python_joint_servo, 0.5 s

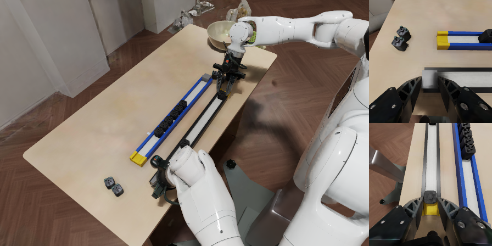R joints -33 -38 19 -70 12 4 72, 444 -231 44, -4 44 -90, 100 10 0, 30. L joints 91 -36 -65 -116 -92 38 55, 395 270 34, 50 4 -87, 9 -100 0, 33. Camera 117 498 799, 37 -50 -78, -80 -60 0
right.servo_j([-0.571, -0.658, 0.334, -1.230, 0.210, 0.066, 1.255])
right.gripper.move(0.030)
left.servo_j([1.587, -0.626, -1.131, -2.024, -1.605, 0.663, 0.966])
left.gripper.move(0.033)

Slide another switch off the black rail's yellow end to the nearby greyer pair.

right.servo_j([-0.545, -0.625, 0.348, -1.181, 0.219, 0.013, 1.305])
right.gripper.move(0.000)
left.gripper.move(0.019)
